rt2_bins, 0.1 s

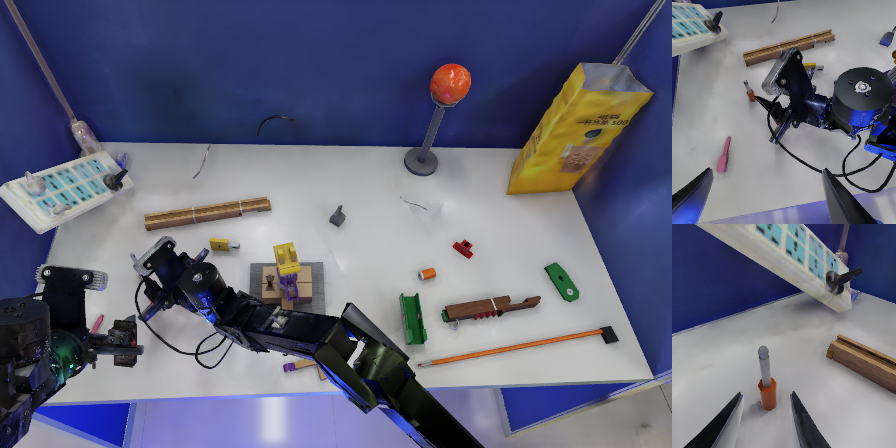R 406 272 62, 56 79 -26, 82 -58 -1, 31. L 243 264 235, 72 -10 -69, -14 -99 0, 71. Camera -2 9 853, 54 -10 -84, -6 -99 8

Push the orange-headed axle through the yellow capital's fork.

0 132 133 128 128 128 128 163 128 128 128 128 128 128 46
